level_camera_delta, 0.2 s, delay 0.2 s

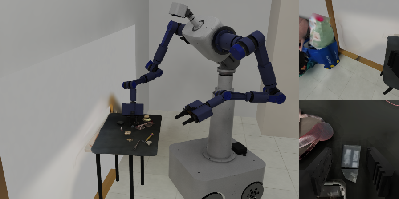R -119 877 1886, -1 93 -38, -100 0 3, 34. L 162 619 1387, -88 36 -31, -32 3 95, 82. Camera 898, 0 34 94, 100 0 0

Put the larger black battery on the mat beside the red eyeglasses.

R501505500500500500499 L500500500500500500500
